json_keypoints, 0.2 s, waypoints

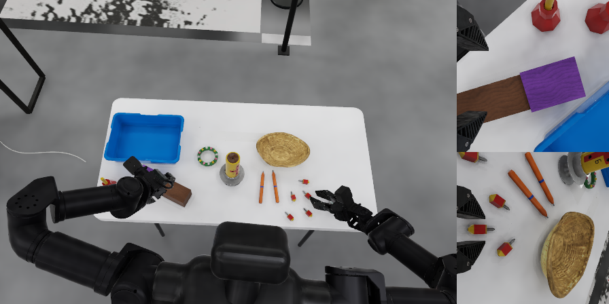R 412 -304 53, 49 51 -71, 72 -69 0, 31. L 351 316 124, 11 2 -99, 77 -63 7, 82. Camera -26 35 1298, 44 3 -90, 9 -100 1
{"right": {"points": [353.5, -365.6, 138.0, 393.7, -286.6, 53.3, 430.4, -321.5, 53.3]}, "left": {"points": [337.7, 313.3, 243.7, 390.1, 283.8, 128.0, 311.4, 347.8, 120.8]}}

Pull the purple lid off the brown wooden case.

{"right": {"points": [353.8, -365.7, 138.2, 393.5, -286.1, 53.5, 431.2, -322.1, 53.4]}, "left": {"points": [364.0, 307.8, 232.0, 414.8, 285.6, 113.8, 325.8, 337.0, 110.6]}}
